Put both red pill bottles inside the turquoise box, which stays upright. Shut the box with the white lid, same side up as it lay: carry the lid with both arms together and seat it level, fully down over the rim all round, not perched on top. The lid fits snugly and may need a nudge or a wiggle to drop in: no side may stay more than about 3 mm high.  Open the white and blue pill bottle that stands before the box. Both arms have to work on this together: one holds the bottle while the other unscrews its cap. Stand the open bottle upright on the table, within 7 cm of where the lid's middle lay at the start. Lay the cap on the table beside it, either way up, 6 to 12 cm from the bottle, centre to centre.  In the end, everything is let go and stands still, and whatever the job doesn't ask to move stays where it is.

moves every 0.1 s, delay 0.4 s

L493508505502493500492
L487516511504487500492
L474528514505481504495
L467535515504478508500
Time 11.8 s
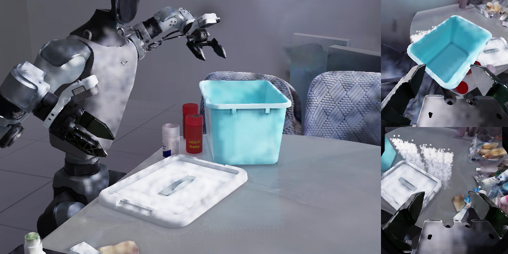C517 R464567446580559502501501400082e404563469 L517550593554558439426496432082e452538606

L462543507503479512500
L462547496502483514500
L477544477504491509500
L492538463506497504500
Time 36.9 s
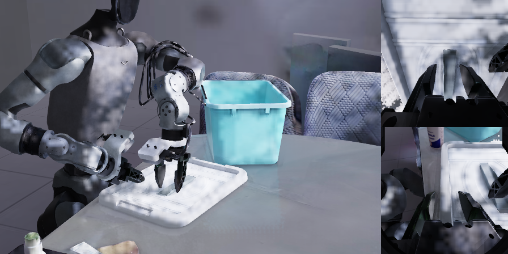C517 R467607505546555569583500444040e401567478 L487608488491599489417499556040e499548530

R499504498499501502479 L502503502501500499478
R499504497499501502479 L502503502
R501496491 L504495495
R503488484 L507488488
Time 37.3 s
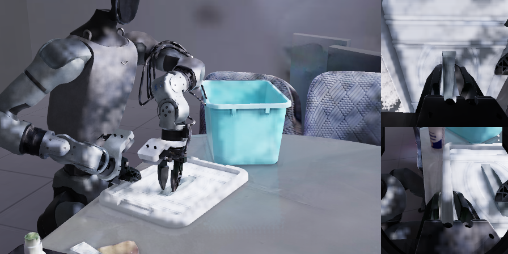C517 R467607506546555570584500445021e402567478 L487608488491599488417499556023e499548530

R506471473499499502490 L511471479500498499490
R508459467499498501490 L514458473499497499490
R508450464498497501490 L515449472498495498490
R507448466498496500490 L513447475498494498490
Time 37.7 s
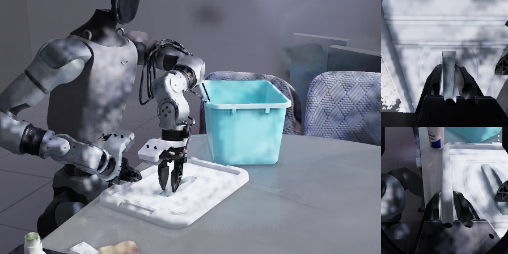C517 R468607505546556569583500445021e402566477 L487607487491599488417500556023e498545529

R506446470498495500490 L514444480498492498490
R506445472499494499490 L514443483498491498490
R508443478499493499490e519468466 L515442491499489498490
R509442483500492498490e521462466 L518441497499487498490
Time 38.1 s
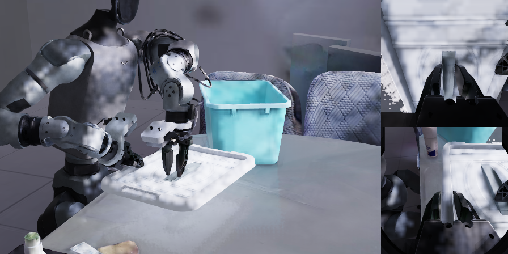C517 R470593494543557570586498449021e404563469 L491593478493599486415502553023e494535523

R516447496501490499490 L524448511501487498490
R522452507504490498490 L531453523502486498490
R525466519506491500490 L532469533503488499490
R525478525507493501490e536478487 L532481538505489500490
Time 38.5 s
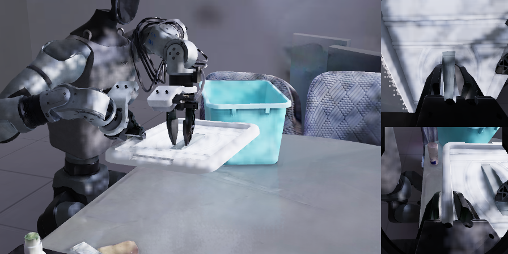C517 R472574486536559573591495459021e411556458 L495573472498599484411506544023e487524520

R524489529506495503490e537485491 L529493541506491500490
R524493530505495503490 L528497542505492499490
R525497535505495503490 L529500547505492500490
R527500538504495504490 L532503551504492501490
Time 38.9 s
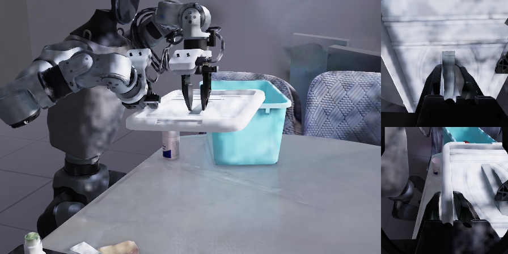C517 R480559490526556578596494472021e424546449 L504558479500599485405505531023e487516524

R528502540502495504490 L530505553504492501490
R528502541500495505490 L530504554503492501490
R527501542498495504490 L531502555501492499490
R527500541497495504490 L528501555500492499490
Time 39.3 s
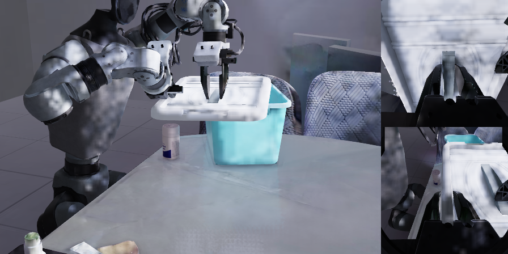C517 R488557503518551584598497481021e440544448 L513557494499600490403501522023e495512536

R525499542496494503490 L527498556499492499490
R525498542496495502490 L525498556499493499490
R522499543495495501490 L523497557498493498490
R520498544495495501490 L521496558498493497490
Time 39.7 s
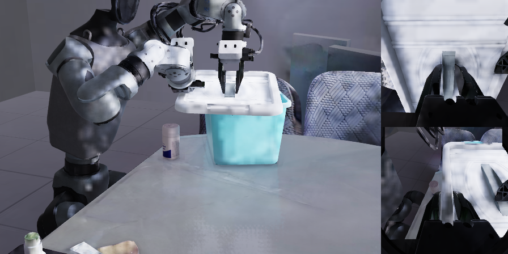C517 R497557520508550586600501490021e460546455 L523558514496600491401497512023e501511551

R517500545496496500490 L517498559499494496490
R516502546497497500490e520494547 L515500560500494496490
R512502536e512498538 L511500547501497495490
R510501524498500500490 L509499535502498495490
